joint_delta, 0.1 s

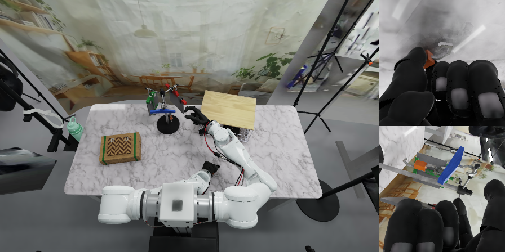R joints -61 -55 47 -91 27 0 5, 528 -9 318, 1 93 36, -93 -12 34, 40, tips -6 -120 195, 15 -159 195, 11 -119 113, 15 -111 103, 21 -115 96. L joints 78 -87 -17 -85 90 31 -34, 291 -177 12, -6 -22 -97, 98 -21 -2, 12, tips -20 146 196, -15 153 196, -11 118 119, -7 115 105, 2 117 92. Camera -141 -50 1289, 52 2 -85, 2 -100 -1

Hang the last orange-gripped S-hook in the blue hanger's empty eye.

R500500500500500500500499t500500500i500500500m500500500r500500500 L499534479429480492502488t499499500i500500500m500500500
